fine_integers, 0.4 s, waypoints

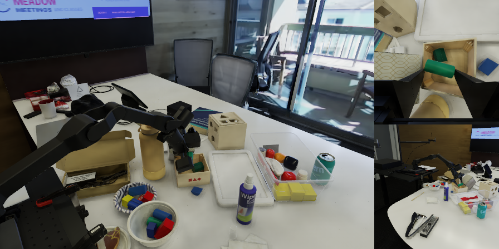R 633 62 90, 51 7 -86, -49 -80 -35, 60. Camera 126 -509 638, 59 66 -46, 74 -67 -1
63255,6192,9007,-26921,8645,-6997,5973

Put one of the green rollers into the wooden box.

63397,6524,6655,-26418,9223,-6859,5394
